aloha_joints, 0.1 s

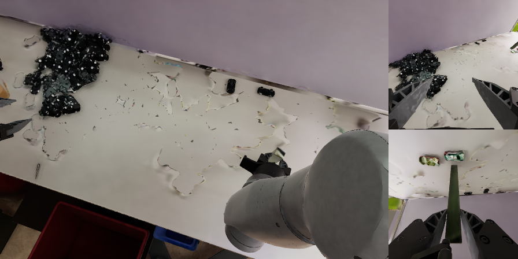R joints 38 -91 -77 -127 8 54 16, 445 -179 189, 79 -18 -59, 22 98 0, 24. L joints 152 -23 -139 -82 -54 4 -50, 360 515 197, 75 -37 -55, -45 -89 -1, 83. Camera 156 -51 848, 41 13 -90, 30 -95 0
[2.646, -0.410, -2.422, -1.428, -0.946, 0.075, -0.881, 1.00, 0.668, -1.587, -1.350, -2.214, 0.139, 0.941, 0.282, 0.29]

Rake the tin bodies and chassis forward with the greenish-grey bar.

[2.646, -0.410, -2.422, -1.428, -0.946, 0.075, -0.881, 1.00, 0.681, -1.569, -1.368, -2.099, 0.118, 0.867, 0.261, 0.00]
